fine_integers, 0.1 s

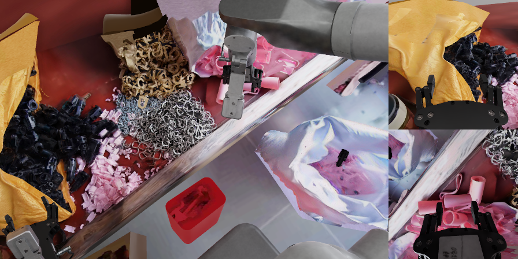R 436 -315 108, -7 -6 -100, 74 67 -9, 45. L 467 226 161, 95 -13 -27, -14 -99 -2, 70. Camera 136 60 1104, 27 -21 -94, -61 -79 0
43644,-31495,10827,-12627,-28306,1295,4532,46676,22613,16099,24452,-1963,18550,6980

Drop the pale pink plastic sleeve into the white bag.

46569,-30306,9847,-13162,-28483,197,4634,46676,22613,16099,24452,-1963,18550,6980
